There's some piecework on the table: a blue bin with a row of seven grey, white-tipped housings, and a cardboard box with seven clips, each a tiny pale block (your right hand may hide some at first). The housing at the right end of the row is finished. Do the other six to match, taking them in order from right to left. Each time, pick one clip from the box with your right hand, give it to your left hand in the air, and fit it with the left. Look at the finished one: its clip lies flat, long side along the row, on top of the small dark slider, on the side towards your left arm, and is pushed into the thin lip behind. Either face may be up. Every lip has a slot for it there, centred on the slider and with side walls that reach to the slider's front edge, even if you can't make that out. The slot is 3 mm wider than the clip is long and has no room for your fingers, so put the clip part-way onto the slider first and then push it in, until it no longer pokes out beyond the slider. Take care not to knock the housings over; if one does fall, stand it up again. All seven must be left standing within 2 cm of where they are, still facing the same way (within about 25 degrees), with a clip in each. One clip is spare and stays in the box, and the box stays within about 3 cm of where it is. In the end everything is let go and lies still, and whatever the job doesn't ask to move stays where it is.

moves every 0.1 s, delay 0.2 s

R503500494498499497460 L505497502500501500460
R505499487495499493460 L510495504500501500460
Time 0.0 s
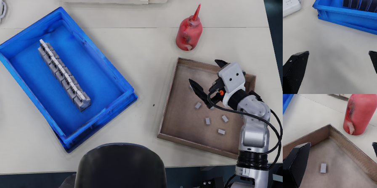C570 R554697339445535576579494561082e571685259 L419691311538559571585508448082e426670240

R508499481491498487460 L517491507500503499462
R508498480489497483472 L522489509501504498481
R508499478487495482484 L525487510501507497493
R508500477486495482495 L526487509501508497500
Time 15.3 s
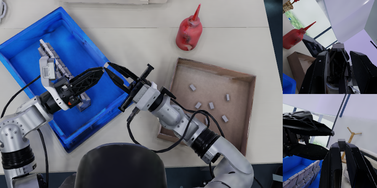C570 R495666326420460546560462571008e564683275 L494667324583478551512417445030e455695263

L501500501
L502499502
L502499502
L502499502
L502499502
L501499502
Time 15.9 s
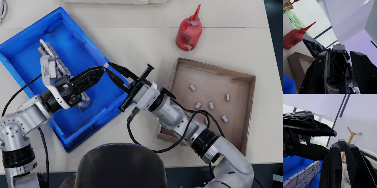C570 R495666326420460546560462571008e564683275 L495667325583478551512417445030e455695264

L501499502
hold
hold
hold
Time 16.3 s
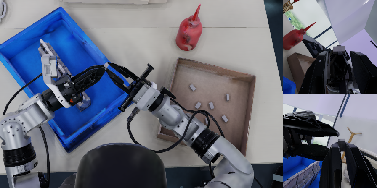C570 R495666326420460546560462571008e564683275 L495667325583478551512417445030e455695265

L500499500500500500482
L500500500500500500482
L500499500500500500490
hold
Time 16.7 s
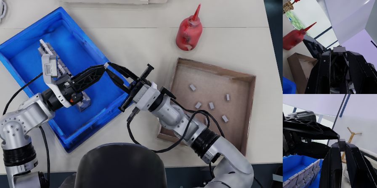C570 R495667326420460546560462571008e564683275 L495667326583479551512417446019e455694265

hold
hold
L500500499500500500507
hold
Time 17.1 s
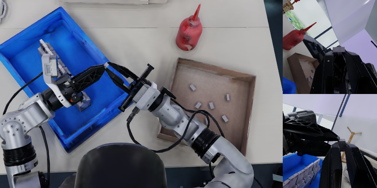C570 R495667326420460546560462571008e564683275 L495667326583479551512417446015e455694265

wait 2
R500501500500500500514 L500500500500500499490
R500501500500500500514
R500501500500500500510
R500502501
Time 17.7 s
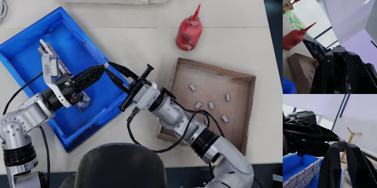C570 R495666326421460545560462571014e564683275 L496667325583478551512417445015e455694265

R500502501
hold
hold
R501501500
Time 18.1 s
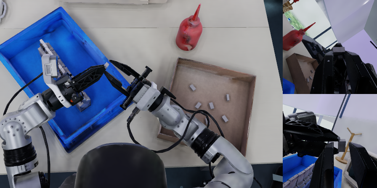C570 R495666326421459545560462571020e564683275 L496667325583478551511417445015e455695265

R505503497
R509505495
R514506492500501497500 L495502498500500502490
R517506490501501494500 L491503496501500503490
R518507490500501487500 L484504494504500507490
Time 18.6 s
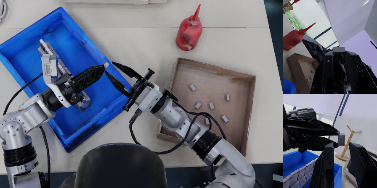C570 R497668325421461547560463571020e566682273 L495667325583478551512417446015e455694265

R519508492500502482500 L481504492506500510490
R519508493499502479500 L478506492509500515490
R519508495498502479500 L478506491510501518490
R520508497498501478500 L477506492512500520490
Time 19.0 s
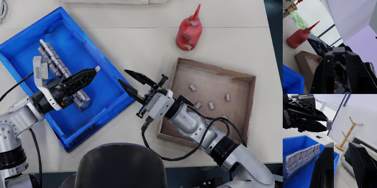C570 R504672322416476548554452569020e573676269 L490669324585483551519421442015e450693263

R520509498498501479500 L478506492512500520490
R521509499498500479500 L477505494512499519490
R521508500498500478500 L476504495512499519490
R522508501498499478500 L475504495513499519490
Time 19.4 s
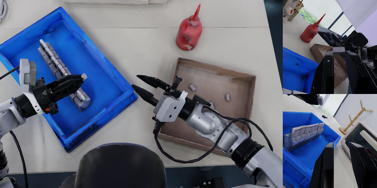C570 R512676321413501549539440570020e580666265 L483672320588497548534435433015e441689260

R521509501498499478500 L475504494513499520490
R523509502498498478500 L475504495513499520490
R524509502498498478500 L475504495514499520490
R524509502498497478500 L475506496514499520490
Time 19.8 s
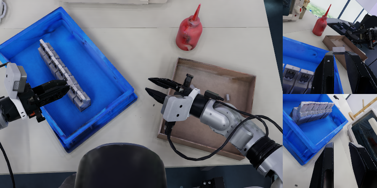C570 R519679321416526547519433572020e583657263 L475674317587511547546453425015e434684255

R526511503498498478500 L475507496514499521490
R527511503498497477500 L477509497514499521490
R527511503498496476500 L478511498514499520490
R528510503498495476500 L483515500512499517490
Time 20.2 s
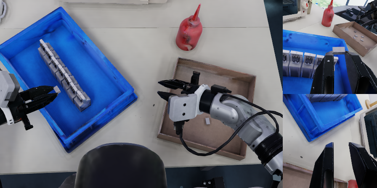C570 R525682320422548541498433574020e583651263 L468678315584524549554475419015e431680250

R529510503498495477500 L486517502510498515490
R529511503497495477500 L493520504506498510490
R527510503496494478500 L498522505504498506490
R528511502496494478500 L503522508502498504490
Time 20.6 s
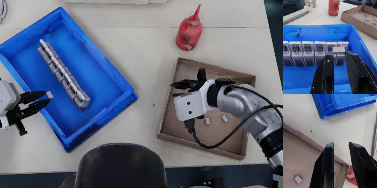C570 R533686320436569534473439575020e583650264 L464684314579532552556495417015e431680246

R529512502495494478500 L505522510502498503490
R529513501495493478500 L509516512
R528513502494493478500 L511510513
R527514501494493478500 L509505512
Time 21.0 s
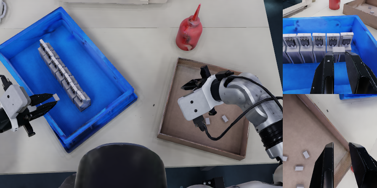C570 R541690320453585524452452573020e582651268 L467692316578534552556498417015e433683247

R526515501493493479500 L506503510
R525517500492492479500 L502502507
R523518501492492479500 L501500506
R519520500492492480500 L499499505
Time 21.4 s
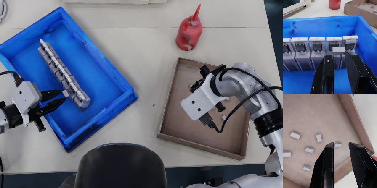C570 R548695320473595513434472569020e579653273 L471694319578534552556499417015e434684250

R515521500492492482500 L498498504
R511515500495496488500 L496498503
R509512501498499493500e497496505 L496497503
R507510501499500496500e499494503 L496497503
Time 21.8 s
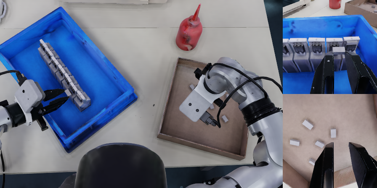C570 R552702320493600501422494562020e576655279 L472694319578534552556498417015e435685250

R506512501 L496497503
R505511500 L496498503
R503506501 L497498502
R503506501 L498499501
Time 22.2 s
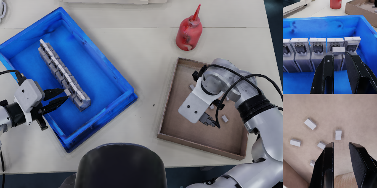C570 R553706320498600499421499561020e575655280 L472694320578534553557499418015e435685250

R503507502
R503508502e499497502
R503507502e499496502
R504504501
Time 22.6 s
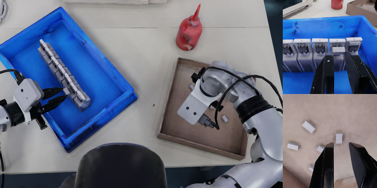C570 R553709320498600499421499561020e574656281 L472694320577534554557499418015e435685250

R504502500
R503499502
R503498502
R504498502
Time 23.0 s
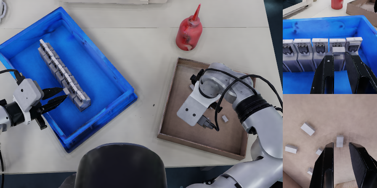C570 R553711320499600499420500560020e574655281 L471694320577534554557500418015e435685250

R504498502
R503498502
R501498502
hold
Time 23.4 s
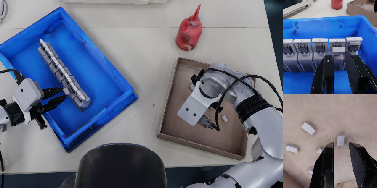C570 R554710320499600499421500561020e574655281 L471694320577534554557500418015e435685250

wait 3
R500502500 L501500501
R499505499 L502500501
R499507499 L502501502
R499509498 L503501502
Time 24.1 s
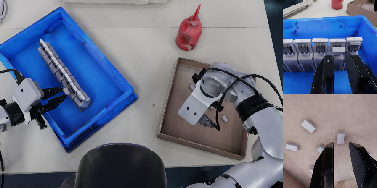C570 R554710320499600500421499562020e574655281 L471694320577534554558500418015e435685251

R500509498 L504501502
R500508498 L504501501
R500507499 L504501501
R500506499 L504500501
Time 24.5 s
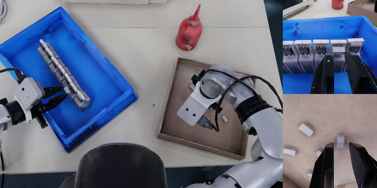C570 R554712320498600500422498562020e574656281 L472694321577535554558500418015e435685251

R501505499 L504499501
R501504499 L503499500
R500503499 L504500500
R500503498 L504500500
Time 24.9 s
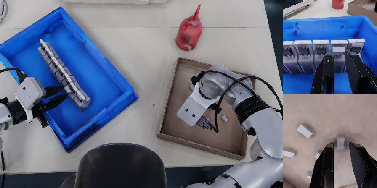C570 R554713320498600500422498562020e574656281 L472694321576535554558500418015e435685252

R500503498 L504500501500501499508
R500502498 L503499501
R501501499500500499480 L503500501
R500501500500500499480 L502501501
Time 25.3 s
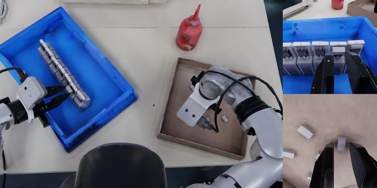C570 R554714320498600500422499562020e574656281 L473694322577534554557500418015e435685252

R500500500500500499493 L502502501
R500500500500500500494 L501502501
R500500500500500500494 L501502501
hold
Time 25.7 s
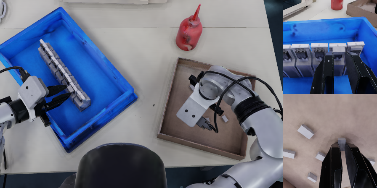C570 R554714320499600500422499562007e574656281 L474694322577534553557500418015e435685252

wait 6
L500500501
L501500501
hold
L501502500
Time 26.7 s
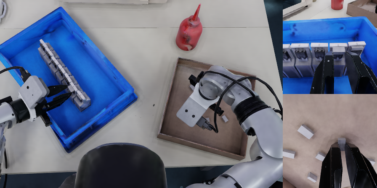C570 R554714320499600500422499562007e574656281 L474694322577534554557500418015e435685253

hold
hold
hold
hold
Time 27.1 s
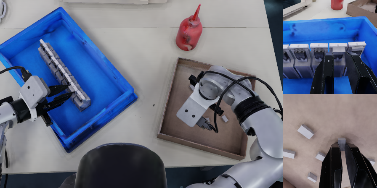C570 R554714320499600500422499562007e574656281 L474695322577534553557500418015e436686253

L500500500499500500514
L499500500499500500505
hold
L499500500500500500495
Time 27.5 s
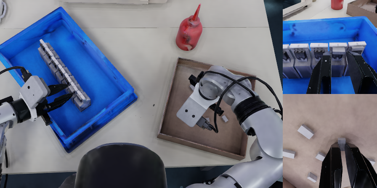C570 R554714320499600500422499562007e574656281 L474695322577534553557499418022e436686253

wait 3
L498500499
L497500498
L496500497
L495500497
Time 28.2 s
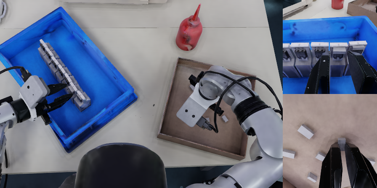C570 R554714320499600500422499562008e574656281 L474695322577535554557499418022e436685253

L496499497
L497499498
L499499498
L500500500
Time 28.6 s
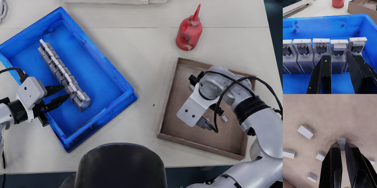C570 R554714320499600500422499562008e574656281 L472695322577535554558500418020e435685252

hold
hold
hold
L502499499
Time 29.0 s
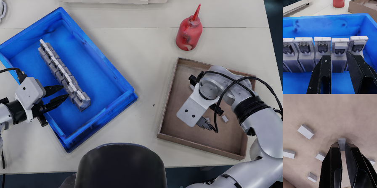C570 R554714320499600500422499562008e574656281 L472695322576535554558500419020e435685252

L501499499500500500488
R500499500 L501499500500500500488
R500498500 L503498499500500500493
R500497500 L503498498
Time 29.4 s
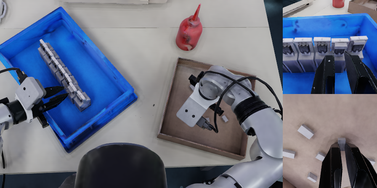C570 R554714320499600500422499562008e574656281 L472695322577535554558500418011e435685252

R500492500 L504498500
R499487501 L504499501
R498480501501501503494 L504501502
R497476501502502505494 L504500503
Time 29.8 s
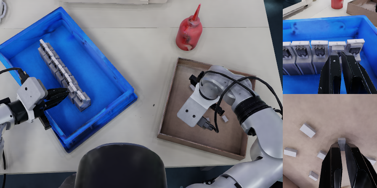C570 R555713320500600500422501562008e574656281 L473694321577535554557500418005e435685252

R497473501505505510494 L503500503
R494472501508506515494 L502500502
R493472502509509519494
R489473502509509521494
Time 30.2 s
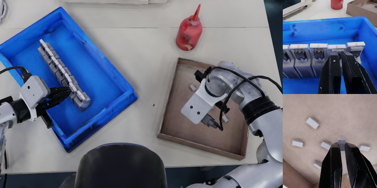C570 R555705320495600503425494565008e576652278 L474694322577535553557500418005e435685253

R486474502508509522494
R483474502509509522494
R480475502508509522494 L497499498
R478476502507509522494 L493499495
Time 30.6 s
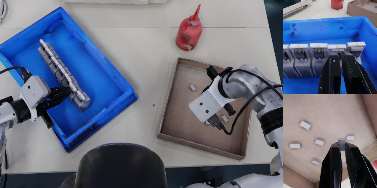C570 R553697320474595515436472572008e580649271 L474694322577535554557499418005e435685253

R475479502507509523494 L488495492500500500525
R475481502506509523494 L486489491501500500525
R474483502506508523494 L487483492501500499514
R473483503506508524494 L490480493
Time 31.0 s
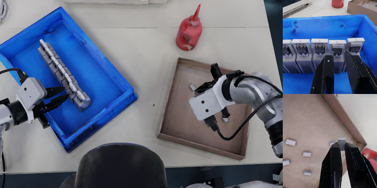C570 R547690321454585526454452575008e582646266 L472694321576536554558499419022e435685251

R473484502505508524494 L491479494497500496500
R473485502504508524494 L492479494495500493500
R474486501503507524494 L494479495492500488500
R475487501503507524494 L496477495492500484500
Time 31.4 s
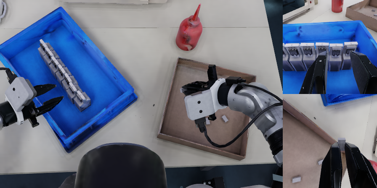C570 R538686321436568536476438575008e583645263 L469688318577534554558497418029e432682250

R475486501503506524494 L499477496490500482500
R474486501503505524494 L502478496489499481500
R474487500502504524494 L508481497488500480500
R474487499502504525494 L512483498488499479500
